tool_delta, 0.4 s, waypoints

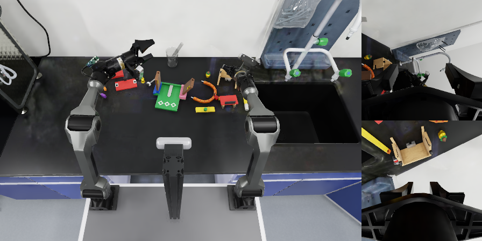R 287 834 767, 6 59 81, -90 -32 30, 31. L -117 669 730, 82 2 57, 18 -96 -22, 86. Camera 1038, 2 87 50, 100 -2 0

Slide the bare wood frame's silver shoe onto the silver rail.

R529433597515505465499 L500500500500500500500
